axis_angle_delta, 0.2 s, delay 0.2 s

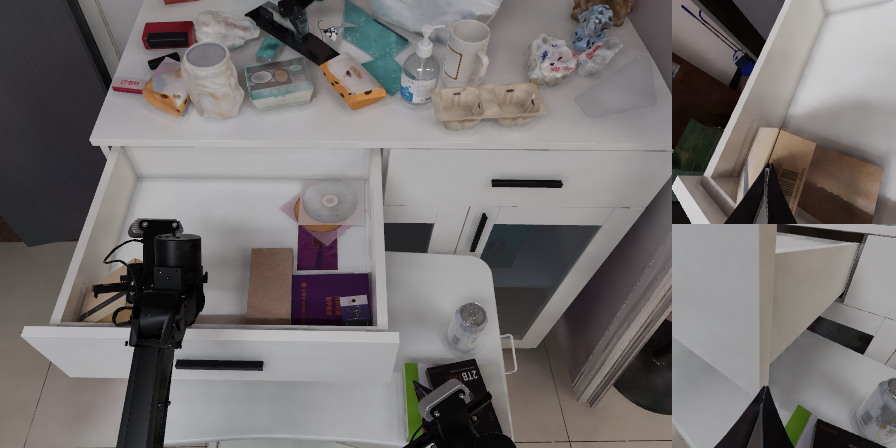R 277 -27 202, 77 60 -22, 63 -78 5, 0. L 359 448 331, 47 69 -55, 47 -72 -50, 0. Camera -33 71 1076, 58 8 -81, 13 -99 0

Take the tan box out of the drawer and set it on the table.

right position: 0.2 7.3 1.0; rotation: 0.63 -0.40 -0.66 8.6
left position: -0.6 3.6 0.5; rotation: -0.55 -0.80 -0.23 8.7
